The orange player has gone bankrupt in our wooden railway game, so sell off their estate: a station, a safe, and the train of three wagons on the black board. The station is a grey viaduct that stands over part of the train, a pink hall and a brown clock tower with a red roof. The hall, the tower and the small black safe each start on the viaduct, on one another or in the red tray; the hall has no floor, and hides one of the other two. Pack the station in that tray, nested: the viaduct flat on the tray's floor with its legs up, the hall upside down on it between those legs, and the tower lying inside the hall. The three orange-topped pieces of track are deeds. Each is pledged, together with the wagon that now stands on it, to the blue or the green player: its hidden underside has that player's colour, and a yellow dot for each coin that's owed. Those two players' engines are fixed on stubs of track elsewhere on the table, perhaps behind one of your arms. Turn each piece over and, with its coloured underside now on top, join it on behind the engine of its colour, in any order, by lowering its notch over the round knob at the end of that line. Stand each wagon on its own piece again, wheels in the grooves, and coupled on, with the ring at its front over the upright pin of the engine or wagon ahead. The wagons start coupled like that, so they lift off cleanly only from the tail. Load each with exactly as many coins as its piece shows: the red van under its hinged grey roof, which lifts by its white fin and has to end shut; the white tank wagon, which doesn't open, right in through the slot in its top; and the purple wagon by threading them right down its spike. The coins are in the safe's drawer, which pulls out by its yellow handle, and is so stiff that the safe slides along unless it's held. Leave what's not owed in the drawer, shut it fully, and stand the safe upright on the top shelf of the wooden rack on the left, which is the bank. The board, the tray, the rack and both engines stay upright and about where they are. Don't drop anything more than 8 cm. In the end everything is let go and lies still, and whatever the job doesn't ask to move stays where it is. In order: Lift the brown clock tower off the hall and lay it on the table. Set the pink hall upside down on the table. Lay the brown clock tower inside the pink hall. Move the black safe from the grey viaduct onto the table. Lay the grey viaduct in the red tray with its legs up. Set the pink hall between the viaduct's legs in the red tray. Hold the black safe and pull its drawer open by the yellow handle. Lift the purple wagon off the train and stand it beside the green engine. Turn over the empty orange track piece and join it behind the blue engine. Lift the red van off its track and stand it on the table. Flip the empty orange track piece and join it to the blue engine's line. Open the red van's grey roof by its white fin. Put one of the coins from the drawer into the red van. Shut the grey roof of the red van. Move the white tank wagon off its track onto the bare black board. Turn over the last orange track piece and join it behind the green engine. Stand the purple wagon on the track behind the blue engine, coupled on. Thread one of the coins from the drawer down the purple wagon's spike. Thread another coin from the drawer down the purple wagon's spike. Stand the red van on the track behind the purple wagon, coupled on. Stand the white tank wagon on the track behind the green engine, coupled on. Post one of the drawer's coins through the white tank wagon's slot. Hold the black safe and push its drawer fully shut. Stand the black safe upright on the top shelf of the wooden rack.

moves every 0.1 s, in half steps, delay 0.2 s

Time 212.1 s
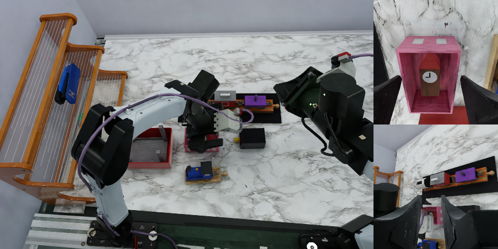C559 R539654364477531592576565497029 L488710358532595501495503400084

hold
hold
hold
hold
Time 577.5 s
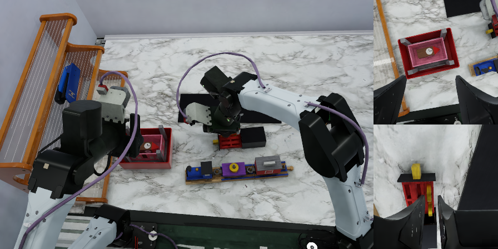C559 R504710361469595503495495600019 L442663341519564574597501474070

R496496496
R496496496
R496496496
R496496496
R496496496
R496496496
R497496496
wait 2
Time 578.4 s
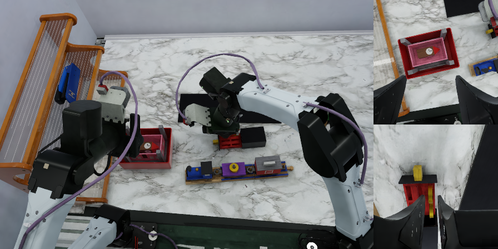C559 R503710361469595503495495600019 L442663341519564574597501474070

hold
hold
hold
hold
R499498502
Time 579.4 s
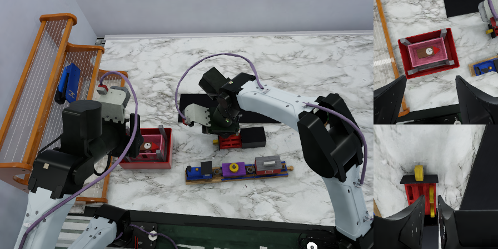C559 R503709361469595503495495600019 L442663341519564574597501474070

R499500502501500503490
hold
hold
hold
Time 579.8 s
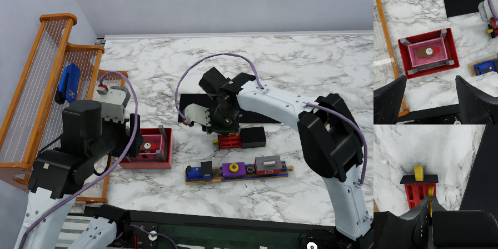C559 R503709361469595503495495600005 L442663341519564574597501474070

R499472502502498505496
R497444501501498507496
R497418496501498507496
R496392494499500506496
R546386507497524501496
R597390520492548494496
R653406521486578488496
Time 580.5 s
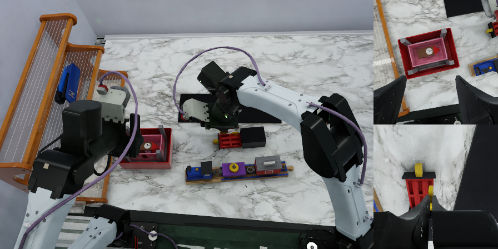C559 R502701362468595504496494600005 L442663341519564574597501474070

R689416526480598486496
R700430507478610482496
R692436487475612483496
R679436469477612484496
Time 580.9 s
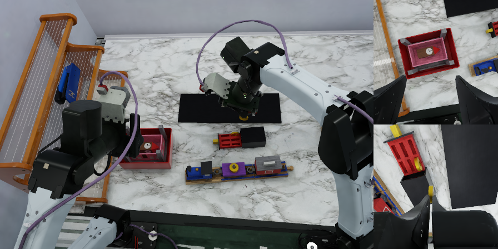C559 R526691368475597508537502593005 L442663341519564574597501474070

R669434457479612485496
R662430449482612487496
R658428445482614487496
R649430432480614486496
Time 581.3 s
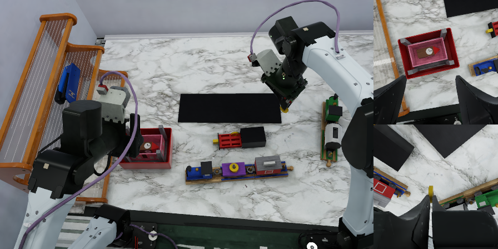C559 R552683368487599509581505558005 L442663341519564574597501474070

R642434423476614486496
R625442417474606485496
R608448415474598485496
R569488434482566487496
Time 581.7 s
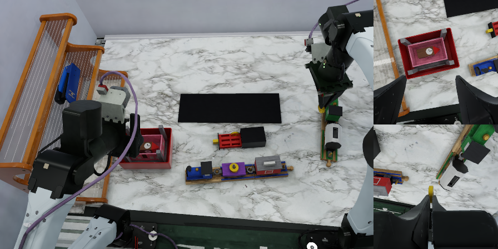C559 R574677361496600504600504505005 L442663341519564574597501474070

R533522456489538490496
R509526473495516493496
R503518486498506495496
R503504499502502496496
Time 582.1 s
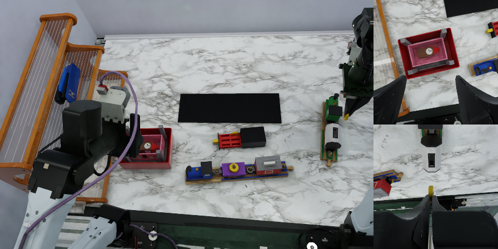C559 R583678354499600495597500477005 L442663341519564574597501474070

R498504499
R499504493
R498502490
R499502488
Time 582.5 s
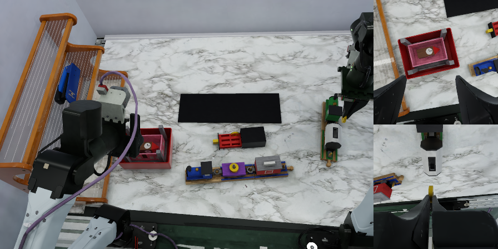C559 R583679355499600498597500476005 L442663341519564574597501474070

R500500487495498497496
R500500487495498497496
R500500487495498497496
R500500487495498497496
R500500487495498497496
R500500487495498497496
R500500487495498497496
R502500487
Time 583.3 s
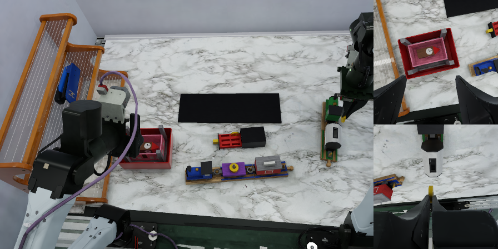C559 R582680356499600498597500476005 L442663341519564574597501474070

R503498490
R504498493
R503496495
R503498495
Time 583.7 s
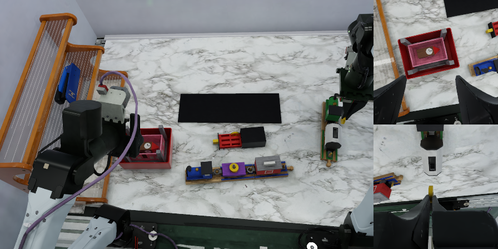C559 R582680355500600496597499476005 L442663341519564574597501474070

R503498495
R503498495
R503496495
R503496495
R503496495
R502496496
R502496496
R502496496
R504516497
R504534497497498501496
R504534497
R504532506
R504528513
R505530512
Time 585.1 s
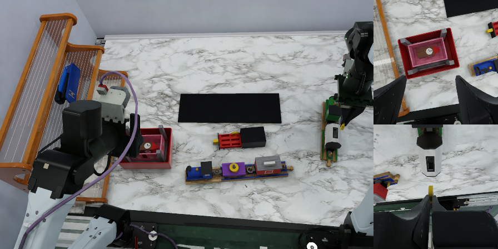C559 R582684352500600492597498477005 L442663341519564574597501474070

R505524512
R504518513507500499496
R504516513507498499496
R505516512
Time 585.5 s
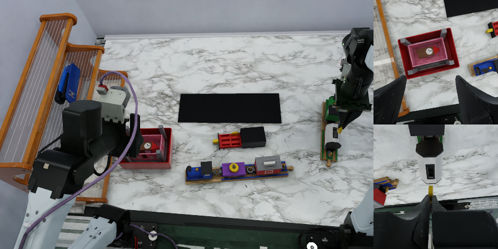C559 R582689352500600492597498477005 L442663341519564574597501474070

R506518510
R504514509
R504508509
R506502510
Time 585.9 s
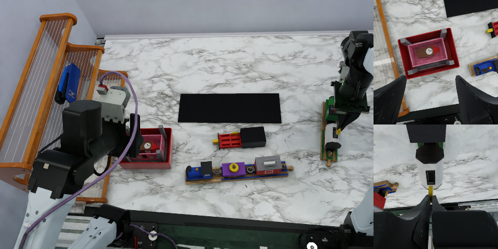C559 R582692353500600492597498477005 L442663341519564574597501474070

R504500509
R503500508504500500496
R503500508
R504500506
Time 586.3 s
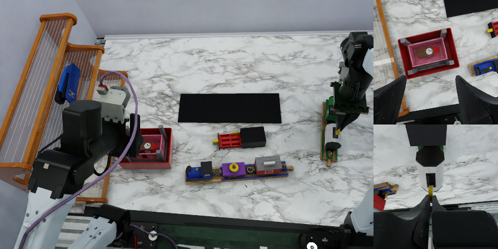C559 R582692353500600493597498477005 L442663341519564574597501474070

R504498506
R504498506
R504498506
R504500506
R504498506
R504498506
R502498505
R502498505
R502498505
R504498506
R504498506
R504506504
R504512504
R505518503
R505520503
R504516504
R504516504
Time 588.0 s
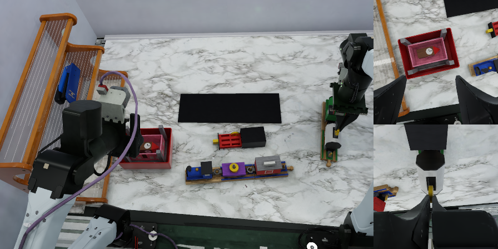C559 R582694353500600493597498477005 L442663341519564574597501474070

R504516504
R505518503
R504512504
R505508503
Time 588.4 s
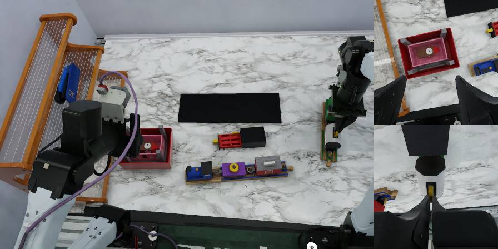C559 R582696353500600494597499477005 L442663341519564574597501474070

R504504502
R504504502
R504504502
R504504502
R504504502
R502504501
hold
R503502499
R503502499
hold
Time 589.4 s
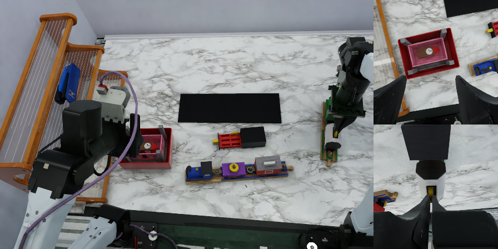C559 R582697354500600495597499477005 L442663341519564574597501474070

R503502499
hold
hold
R501502498500500500514
R500502500500500500510
R500502500500500500508
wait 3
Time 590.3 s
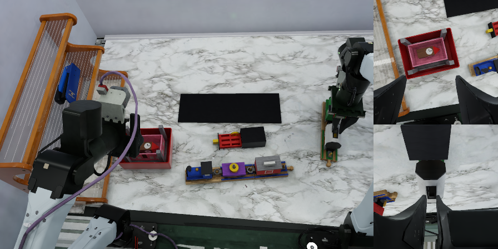C559 R582697354500600495597499477015 L442663341519564574597501474070

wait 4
R498474499 L528512516496518504500
R495450497502498501500 L554522531492538507500
R497426496 L574536544489554508491
R498406499 L586544552491564509491
R484410496504484511504 L591544550495570506486
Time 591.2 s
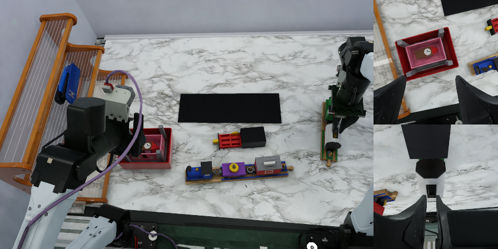C559 R582694354500600495597499477015 L447666344524569568594502465068

R468422493504468524500 L597546547498576504492
R454452490505452534511 L599548539503578499486
R445472493509442540509 L601552535504580497491
R440484499513434545513 L605560528504582493487
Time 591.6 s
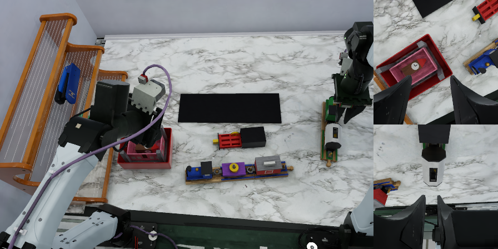C559 R581685355495600497599504487020 L458675351540575552578502438052

R434488503517430547507 L606568524504586491493
R429500503520428550511 L611578515505590485490
R427512503519426552507 L613584507506592479495
R428518506522428554513 L616588496510592471500
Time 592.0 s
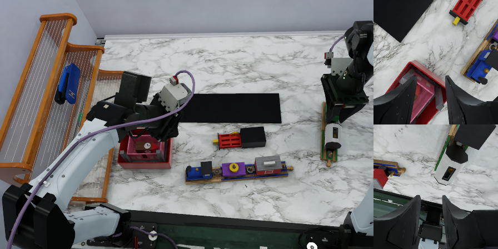C559 R575684355477597497596523516033 L472686356556576533551500414038

R429516511527432554509 L615590489510590467500
R427520512530434556512 L597578486509564473500
R422524512534434557507 L579564490510540480500
R422524512536436558513 L551532492507520486500
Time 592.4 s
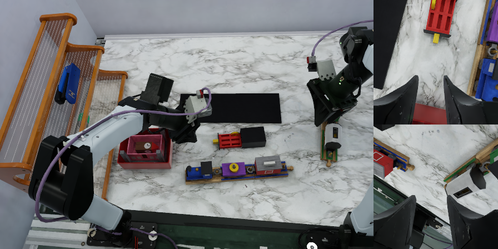C559 R568687355458591496580538547048 L486702357570570508515497401035

R422524512538440557509 L532508494506512487500
R421524514542442559513 L517494497503508490500
R419524513545444561507 L510494494500506491500
R420520516549448563513 L506496487496506494500
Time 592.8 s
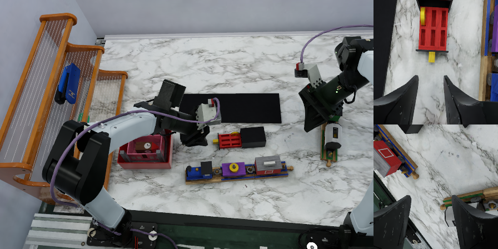C559 R561692355441580495554544572062 L491706358573567508509502400035

R420516516550452561509 L506496487496506494500
R418514517562454569507 L505498485496506494500
R411512518572454574500 L505498485496506494500
R408508519578458577500 L505498485496506494500
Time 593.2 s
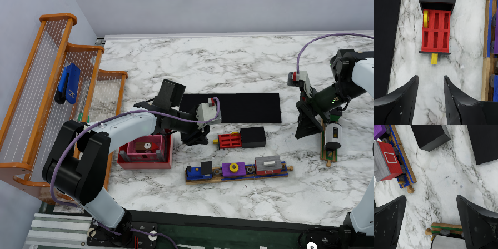C559 R553697356425566495525535590075 L491706358574567509509503400035

R410502524580464576500 L505498482494506495500
R410498524562476558500 L505500482494506495500
R412496519544486542500 L505500482496506496500
R432488515526492529500 L504500484495506497500
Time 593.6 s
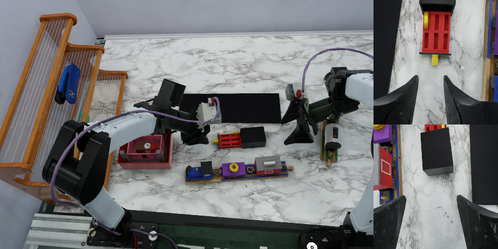C559 R544702356410543497501508600075 L492705358575566508508503400035

R453478517515496523500 L501502485495506497500
R479474519510502516500 L501500485495504497500
R491484513504502511500 L501500485495504497500
R492484507500502509500 L503502486495504497500
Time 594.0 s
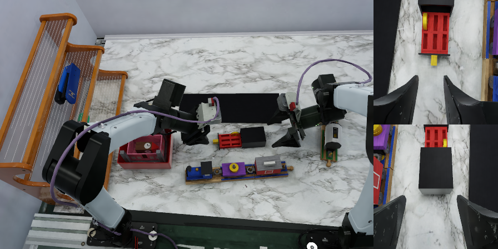C559 R537705357408539497496497600075 L492705358575566508508503400035

R493484501497502510500 L501502485495504497500
R493484501497502510500 L501502485495504497500
R491484500497502510500 L501502485495504497500
R492484498497502510500 L501502485495504497500
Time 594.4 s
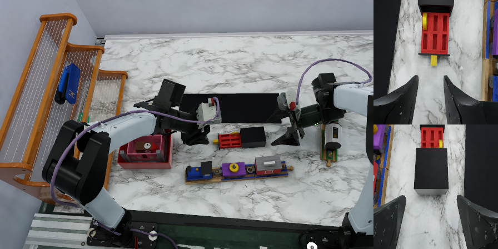C559 R537705358408539498496496600075 L492705358575566508508503400035

R492484498496502509500 L501502485495504497500
R493484496496502509500 L502502487495504497500
R493482496496500509500 L501500489
R492482498496500509500 L499500493
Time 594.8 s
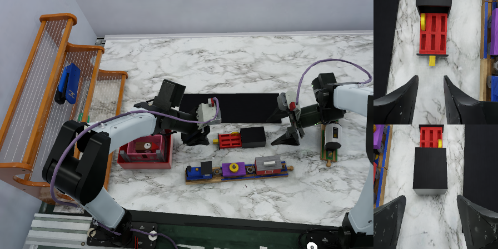C559 R537705358408539499497495600075 L492705357576565506507502400035

R492482498496500509500 L498502495
R492482498497502510500 L498502495
R492482498497502510500 L498502495
R492482498497500510500 L498502495
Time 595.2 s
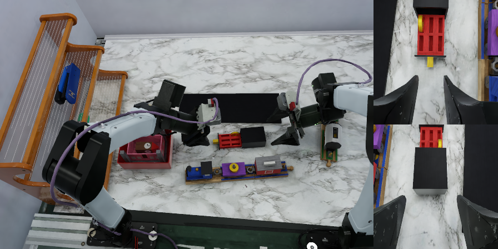C559 R537705358408539499497495600075 L493705357576565505506501400035

R492482498496500509500 L498502495
R492482498496500509500 L498502495
R492482498497502510500 L497502496
R492482498497502510500 L497502496
R492482498497500510500
R492480498496500509500
R492480498496500509500
R476492499497502505500 L509516500
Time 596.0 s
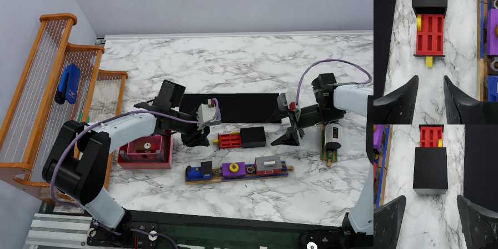C559 R537705358408539499497495600075 L492705356576565505506501400035

R460504500499504502500 L519532503497504501500
R460504500 L518532505
R457506501500502504500 L521534506
R465500512502502505500 L524522510
R469504509501502507500 L525516513504502496500
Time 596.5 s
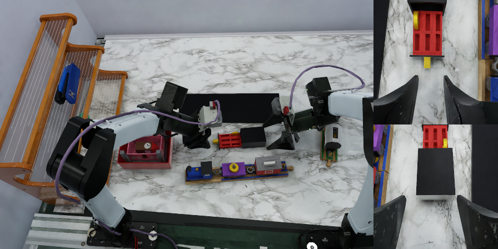C559 R533709356408540498497498600075 L493710355575566502505498400035

R470504503499502506500 L522516513
R475502501496500507500 L521518513
R482498500497500505500 L520518510
R486494502497500505500 L522518509
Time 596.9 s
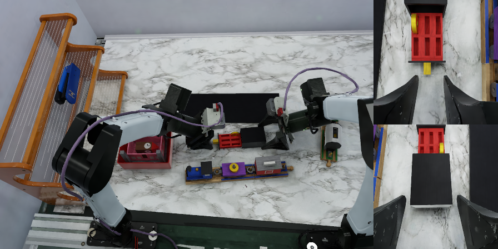C559 R530711357408539500499496600075 L495712356576565502503499400035

R487494498496500504500 L519516507499498497500
R490492497497498505500 L514512507
R491488496497498505500 L510508507
R491488496497498505500 L506506505
